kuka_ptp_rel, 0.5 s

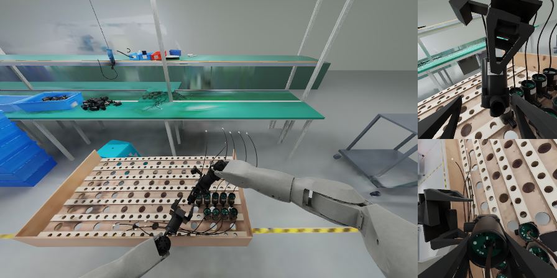R joints -59 -22 89 71 -61 -40 37, 545 130 223, -22 66 -72, 85 -23 -47, 44. L joints 6 51 -58 -95 19 -25 -31, 499 174 202, 92 -40 0, -39 -87 -29, 71. Torso joints -195. Base. Camera 157 59 927, 77 0 -64, 0 -100 0

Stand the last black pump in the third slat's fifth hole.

R: PTP_REL {A1 -5.84, A2 1.11, A3 6.41, A4 5.35, A5 10.04, A6 -2.07, A7 -3.36}
R: GRIP(32.7)
L: PTP_REL {A1 -3.42, A2 8.05, A3 0.82, A4 -3.55, A5 1.89, A6 -4.72, A7 -0.57}
L: GRIP(71.9)
